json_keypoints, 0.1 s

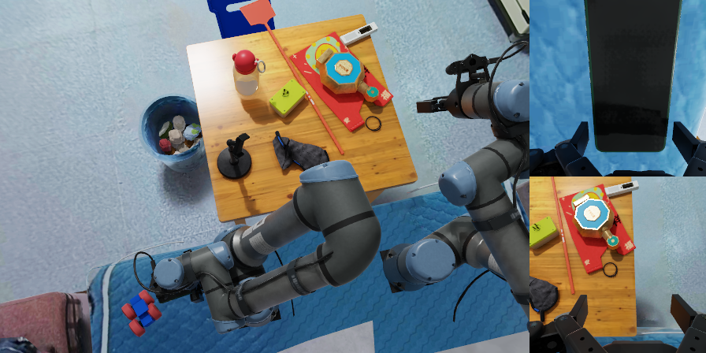R 374 -310 418, 47 1 -88, -1 -100 -1, 88. L 109 417 13, 1 -7 -100, 99 10 0, 88. Camera -18 221 1357, 30 -6 -95, -21 -98 0
{"right": {"points": [317.9, -311.2, 524.0, 374.7, -256.5, 418.8, 374.1, -364.0, 417.5]}, "left": {"points": [108.1, 425.9, 132.6, 162.2, 422.4, 12.8, 55.2, 411.6, 13.0]}}

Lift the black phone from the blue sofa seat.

{"left": {"points": [108.0, 426.1, 129.6, 162.2, 422.3, 9.8, 55.2, 411.5, 10.1]}}
